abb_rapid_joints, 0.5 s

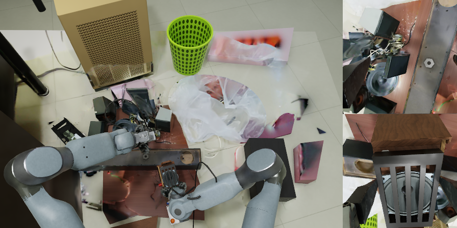R joints 26 70 -96 124 -49 -15 -67, 356 7 278, 48 15 -87, -30 95 0, 78. L joints -64 -61 125 -103 -84 17 5, 560 131 385, 43 -23 -87, -89 -28 -36, 96. Camera 74 -16 1528, 48 3 -88, 2 -100 -2
T_ROB_R: MoveAbsJ [26.5,70.2,-95.5,123.8,-49.5,-15.4,-67.0], vmax, fine, tool0;
T_ROB_R: g_MoveTo 77.9;
T_ROB_L: MoveAbsJ [-64.2,-61.2,124.7,-103.0,-84.1,17.5,4.7], vmax, fine, tool0;
T_ROB_L: g_MoveTo 96.3;

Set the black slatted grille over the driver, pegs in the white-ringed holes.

T_ROB_R: g_MoveTo 95.1;
T_ROB_L: g_MoveTo 97.0;
